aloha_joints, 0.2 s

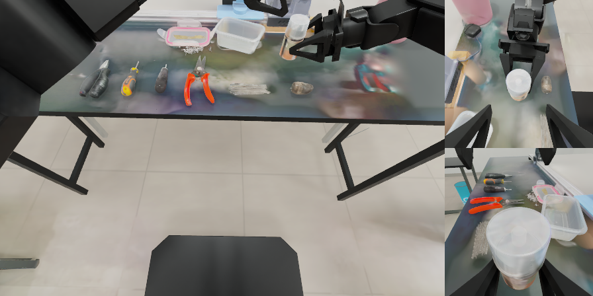R joints -75 36 85 -50 -57 67 -9, 665 -145 76, 10 93 -35, 99 -11 -1, 42. L joints 77 -10 -64 54 78 -48 -57, 664 -85 165, 2 -77 -64, -100 -3 0, 64. Torso joints 120. Base. Camera 219 24 363, 49 -1 -87, 1 -100 2
[1.348, -0.170, -1.121, 0.944, 1.365, -0.836, -0.987, 0.64, -1.307, 0.632, 1.489, -0.869, -0.989, 1.177, -0.150, 0.42, 0.120, 0.000, 0.000, 0.000]

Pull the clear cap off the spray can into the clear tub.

[1.348, -0.170, -1.121, 0.944, 1.365, -0.836, -0.987, 0.64, -1.309, 0.628, 1.474, -0.860, -0.982, 1.188, -0.138, 0.00, 0.120, 0.000, 0.000, 0.000]
